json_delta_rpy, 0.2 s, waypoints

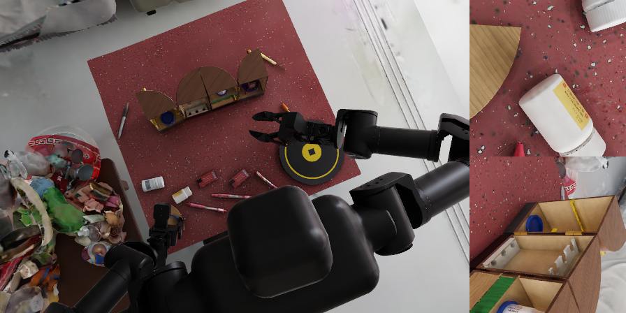R 348 -112 200, 52 71 -47, 81 -59 0, 39. L 177 266 16, 30 -16 -94, -47 -88 0, 44. Camera 138 42 1349, 12 -5 -99, -38 -92 0

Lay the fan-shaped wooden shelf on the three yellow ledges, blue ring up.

{"right": {"rotation": {"roll": -0.1, "pitch": 0.0, "yaw": 0.0}}, "left": {"position": {"x": -0.4, "y": 0.1, "z": -0.7}, "rotation": {"roll": 0.0, "pitch": 0.1, "yaw": 0.1}, "grip": 0.28}}
